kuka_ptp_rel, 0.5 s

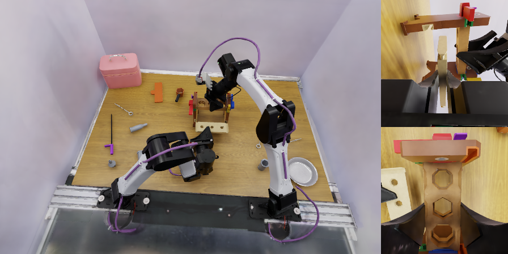R joints 25 133 130 -70 -32 -58, 426 -37 126, 0 59 -81, 100 -4 -3, 54. L joints -67 130 47 82 -79 -91, 313 -21 77, 98 19 0, 0 -1 100, 12. Camera -171 36 843, 54 2 -84, 6 -100 2

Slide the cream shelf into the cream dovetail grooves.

R: PTP_REL {A1 -0.77, A2 0.05, A3 0.94, A4 -2.20, A5 -0.52, A6 -2.35}
R: GRIP(13.2)
L: GRIP(0.0)
